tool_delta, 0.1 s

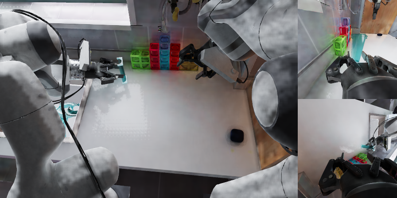R 100 717 569, -57 82 6, -78 -56 26, 88. L -178 848 690, 95 28 14, 15 -1 -99, 52. Camera 1117, -5 84 53, 100 6 0

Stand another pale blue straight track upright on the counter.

R500500500500500500500 L500500499500500500502
